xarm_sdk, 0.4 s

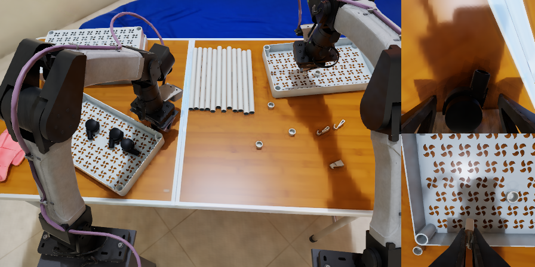R 519 -204 81, 23 5 -97, 17 -99 -1, 6. L 337 203 23, 0 1 -100, -47 -88 -1, 64. Camera -73 2 704, 49 9 -87, 10 -99 -5
right.set_servo_cartesian([518.6, -203.7, 80.7, -179.3, -13.6, 9.6])
right.set_gripper_position(58)
left.set_servo_cartesian([337.1, 202.8, 22.7, -179.6, 0.3, -28.2])
left.set_gripper_position(608)

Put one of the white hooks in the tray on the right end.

right.set_servo_cartesian([523.4, -199.5, 29.8, -179.9, -13.6, 11.7])
right.set_gripper_position(282)
left.set_gripper_position(614)
